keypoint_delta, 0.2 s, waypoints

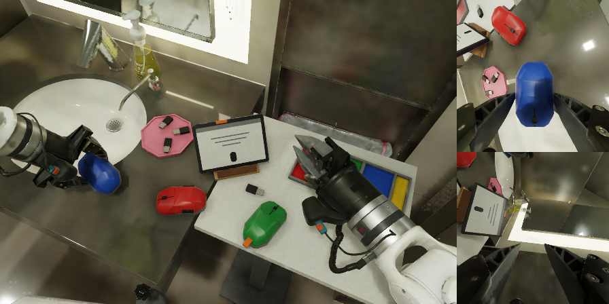R 124 480 344, -54 2 84, -12 -99 -6, 37. L -297 636 388, 37 91 20, -66 41 -63, 62. Camera 705, 0 83 57, 100 0 0

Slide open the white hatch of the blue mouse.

R487476512481517479474529484 L520499506546474554492498493
